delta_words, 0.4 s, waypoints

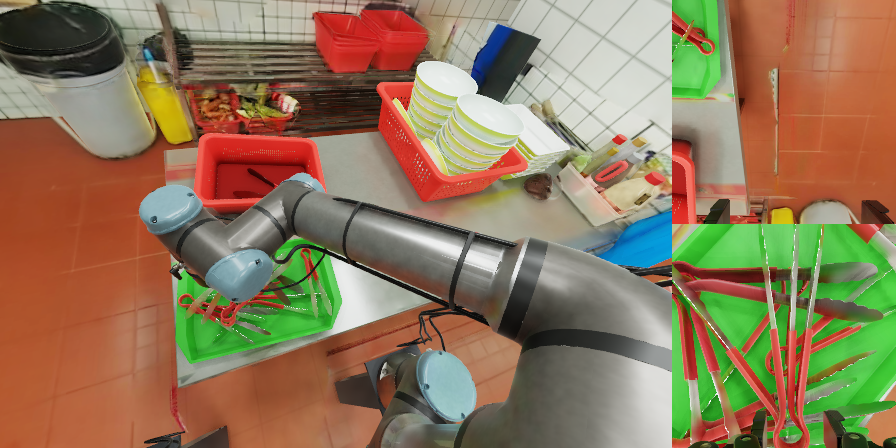R -137 637 195, 13 99 -8, 84 -15 -52, 41. L -437 341 159, -15 88 45, -94 1 -34, 87. Camera 776, 14 83 54, 99 -17 0

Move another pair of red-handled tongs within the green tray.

R right 1 down 20 near 3 tipaway 0 open 5
